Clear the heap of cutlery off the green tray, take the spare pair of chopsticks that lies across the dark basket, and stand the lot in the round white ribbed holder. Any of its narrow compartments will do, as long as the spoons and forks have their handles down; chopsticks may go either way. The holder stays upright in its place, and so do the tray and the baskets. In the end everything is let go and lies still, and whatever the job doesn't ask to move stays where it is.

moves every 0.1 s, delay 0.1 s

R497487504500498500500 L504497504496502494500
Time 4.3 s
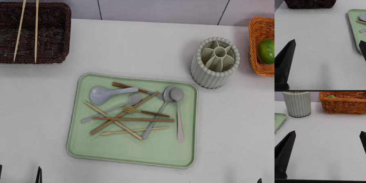C571 R590700261504502600600499496098 L425706272504514599600501496097

R494473508501496500500 L508493508493504488500
R490457520501493500500 L516490518485506482500
R487450530500492500500 L521491526479507477500
R484457545497491500500 L519498533474502476493
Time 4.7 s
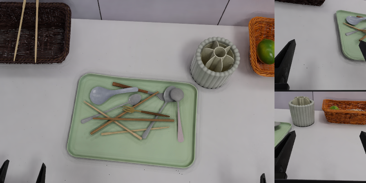C571 R588688265498498600600499502098 L430702275515523596597480490097

R487467555495493500500 L522507536471500477493
R484482561494492500500 L527516534469499479493
R481491564496491500500 L531521532469498480500
R481509555498491500500 L526524531469492483494
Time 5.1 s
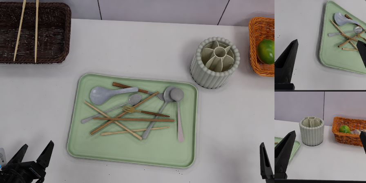C571 R583672284487496599599499513098 L439702287525547585584446505089

R481522546499491500500 L524524529469489485500
R479522543498490499500 L524518530470486487494
R477513544497489499500 L523513532471484489500
R482505536498491499500 L525510533472482491495
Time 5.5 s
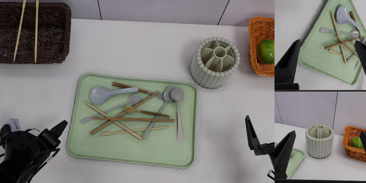C571 R576674300475492596597498525098 L448707297525571566565437543082

R488500527499494500500 L525511532472480492500
R494499515 L525513531473479494495
R497499506 L524515531473478496500
R498500502 L523517530475478498500
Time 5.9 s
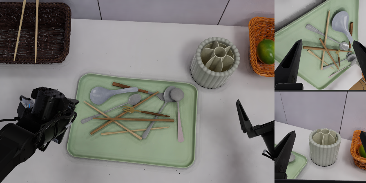C571 R573674309468494595595498532098 L457708308519588543538453580076

R498498500 L522518529477478499500
R498498500 L520520526478478501500
R498498500 L519521525480479503500
R499498500 L517523522482481504500
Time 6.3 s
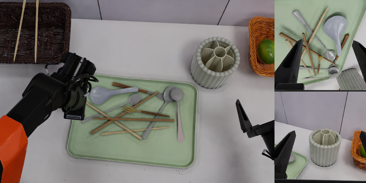C571 R573674309468493595595498532098 L465711317510597521507478597075

L516524519484482504500
L512522515488486504500
L509520512490490503500
L506516507493493502500
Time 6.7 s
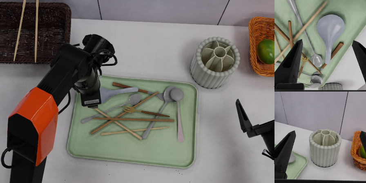C571 R572674309468493594595498532098 L471716323502600506484495599075

L504512506495495502500
L502507503497497502500
L502504503
L500503500
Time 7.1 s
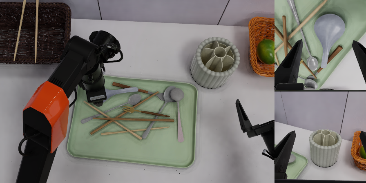C571 R572674309468493594595498532098 L472719325500600500478500598075

hold
hold
hold
hold
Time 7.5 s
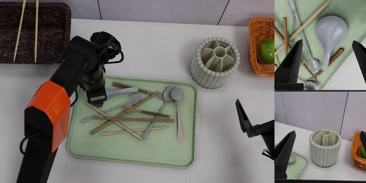C571 R572674309468493594595498532098 L472720325499600499478501598075

L500508503500502499495
L499516506500504499495
L497519504500503500500
L497517503499502500500
L497514501
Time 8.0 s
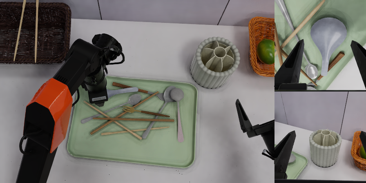C571 R572674309468493594595498532098 L473726326500600500482500598071

L498512502
L498512500
L498511500
L498507500500500500460
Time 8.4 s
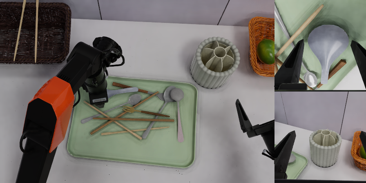C571 R572674309468493594595498532098 L472730327500600500483500599071

L498503499500500500460
L498501499499500500460
L498501499499500501460
L498501500499500500460
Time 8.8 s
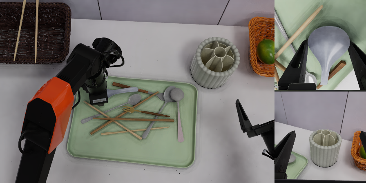C571 R572674309468493594595498532098 L473731327500600501483500599059

L498501500
L498501500
hold
hold
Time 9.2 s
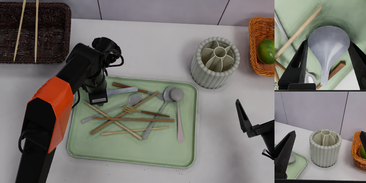C571 R572674309468493594595498532098 L472731327500600500483500599059

L499490499
L499479499
L502466502503502499490
L504458503505503498490
L514453505512513497490
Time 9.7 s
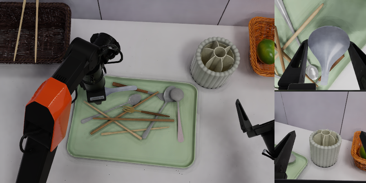C571 R572674309468493594595498532098 L472722327500600499484501599059

L524451508519523495490
L532458506519529496490
L533463505519530498490
L534470506519530500490
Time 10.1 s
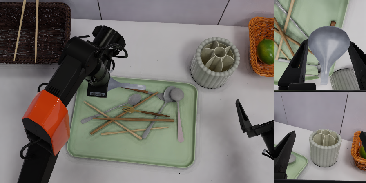C571 R572674309468493594595498532098 L480707329508598518517481597059

L535474505518531501490
L535474504520529501490
L534474504522528500490
L533471500523527501490
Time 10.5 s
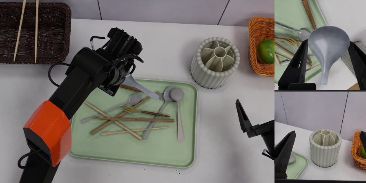C571 R572674309468493594595498532098 L493700333518591537555460573059

L532467501525526501490
L534466501526525501490
L534468501525524502490
L535469502526522503490
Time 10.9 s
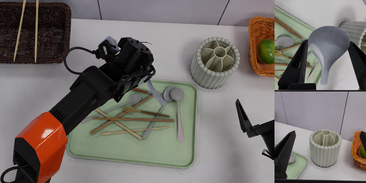C571 R572674309468493594595498532098 L506691335533577555578445531059

L535470503528521504490
L536472502529519505490
L537471502529518505490
L539471501530516506490
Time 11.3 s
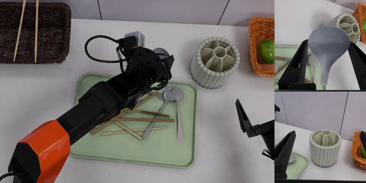C571 R572674309468493594595498532098 L520681337547555569584449484059

L539472503531513506490
L541475506531510506490
L543480511531508506490
L545487522532503505490
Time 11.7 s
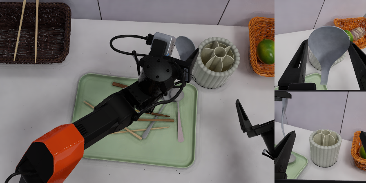C571 R572674309468493594595498532098 L534668339557524579582472449059

L546491532532498503490
L538504533523497501490
L531516530514497499490
L520518521507497500490
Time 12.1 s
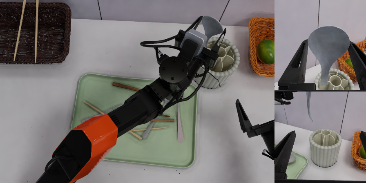C571 R572674309468493594595498532098 L549660349556492583582495444059

L511515514504498500490
L505508507
L501500503
L500496500
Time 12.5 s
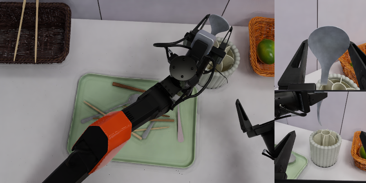C571 R572674309468493594595498532098 L554666354554488583584498445059

L499495499
L498495499
L499495499
L499495499
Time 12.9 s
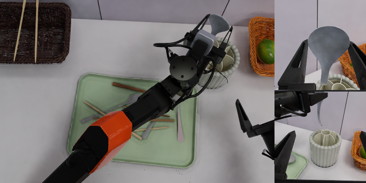C571 R572674309468493594595498532098 L554666354554488583584498445059

L499495499
L499498499
hold
hold
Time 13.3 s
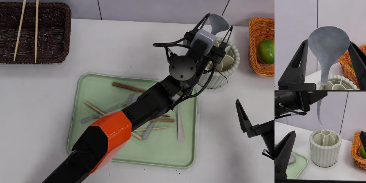C571 R572674309468493594595498532098 L554665354554487583584498445059

hold
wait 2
L502505504499504499490
L504510508499509497490
L503519511497507499490
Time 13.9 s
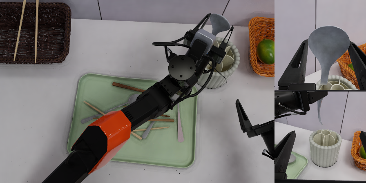C571 R572674309468493594595498532098 L554664354558486581581497442059

L502529512495502502490
L505534508494501503490
L506535507494501503490
L506537507494501503490
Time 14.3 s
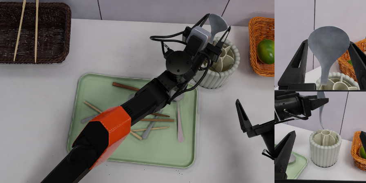C571 R572674309468493594595498532098 L555672357560490579579494439059

L505541508493500503490
L504540507494500503490
L504537506494501503490
L503532505495501502490
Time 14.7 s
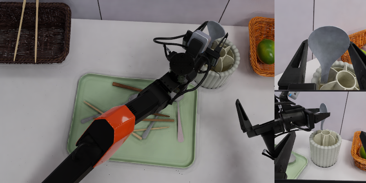C571 R572674309468493594595498532098 L557684359561498579579493439059

L502528504496500502490
L502519502497500502490
L501511501
L501505501
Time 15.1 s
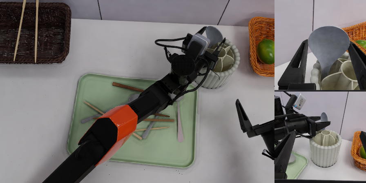C571 R572674309468493594595498532098 L558692360561502579579492439059

L500503501
L500502501
L500503501
L500503500
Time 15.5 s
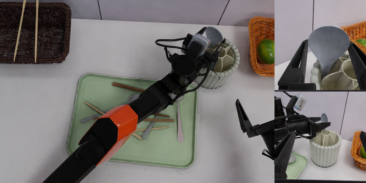C571 R572674309468493594595498532098 L558692360561503579579492439059

hold
L500501500500500500514
L500500500500500500512
L500500500500500500509
hold
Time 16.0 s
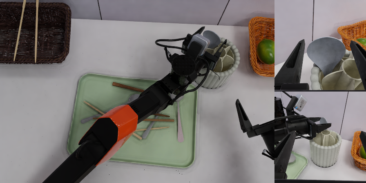C571 R572674309468493594595498532098 L558693360561503579579492439069

hold
hold
L497499496
L494497492
L488490482
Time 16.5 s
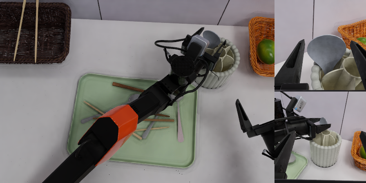C571 R572674309468493594595498532098 L557694360561504579579492439069

L483478473
L474465464501500498495
L469456456501500498495
L453457463499500501491
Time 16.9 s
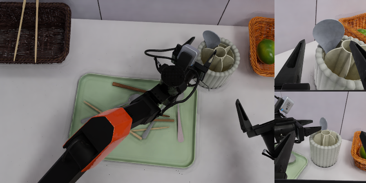C571 R572674309468493594595498532098 L548693351561507579580493440066

L439460473496499503493
L428470492493496505491
L423479505490495507494
L422486511489493507492
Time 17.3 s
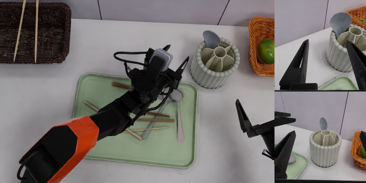C571 R572674309468493594595498532098 L527686344558520579581494442055

L423490512488492506494
L425493511486492505492
L425494511486490505494
L425493512486489503492
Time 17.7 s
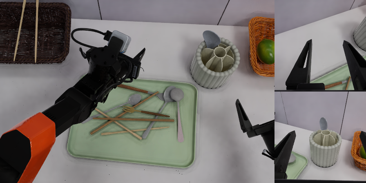C571 R572674309468493594595498532098 L498688350547542577587492451045

L426494512485488502494
L425497513484487501492
L426499514484486499494
L426502515484485498492
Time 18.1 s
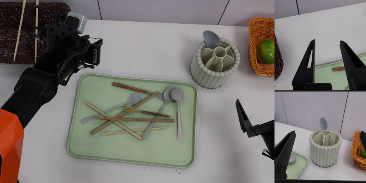C571 R572674309468493594595498532098 L470686355534561572593486467036

L427508515483485497494
L428516515482485496493
L429521515482485495500
L440528514484487494500
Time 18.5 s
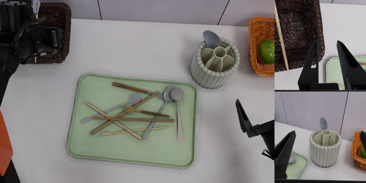C571 R572674309468493594595498532098 L443687360525574562597477490027

L450533513486489494500
L467530508489493495500
L479523507493496497500
L491515503495498498500
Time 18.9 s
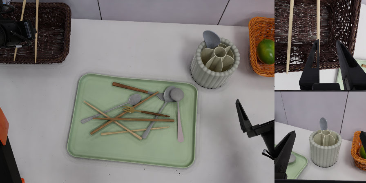C571 R572674309468493594595498532098 L426695364522582553595470506026

L497507502
L500503501
hold
hold
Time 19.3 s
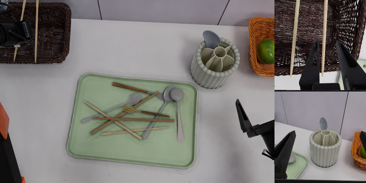C571 R572674309468493594595498532098 L425697365522583551595469508026

hold
L501508508501501500500
L501515516502502500500
L502520518
L503522516500501500500
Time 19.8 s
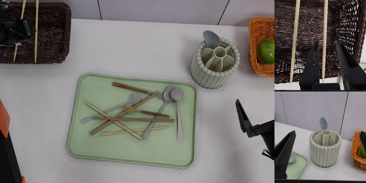C571 R572674309468493594595498532098 L425699368523582553595469507026

L503519513
L504516509
L505512507
L505511507
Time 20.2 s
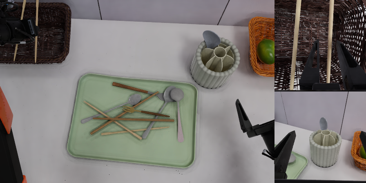C571 R572674309468493594595498532098 L425705372523582553595469506026

L504508505500501501475
L503504502500501501475
L502502501500501501489
hold
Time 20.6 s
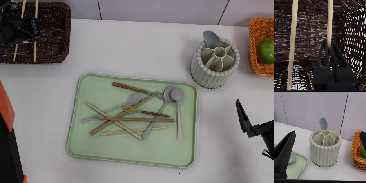C571 R572674309468493594595498532098 L426708374524582553595469506005

hold
hold
hold
hold
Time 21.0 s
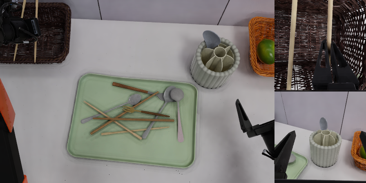C571 R572674309468493594595498532098 L426708374524582553595469506005

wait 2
L501485499503500500496
L502469499507500500496
L515455489508503499496
L527444479508507497496
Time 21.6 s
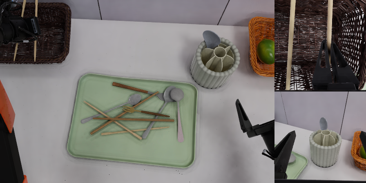C571 R572674309468493594595498532098 L427704374524580555595469504005

L529454478509507497496
L523470482510506498496
L524480477510506498497
L528480474511508497497
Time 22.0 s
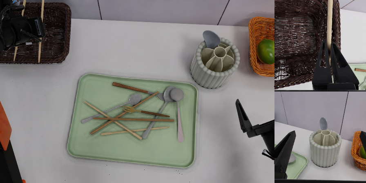C571 R572674309468493594595498532098 L436692367531573561594466493005

L537476467514511496496
L542471464518512496496
L550469456520515495497
L556468451522518494497
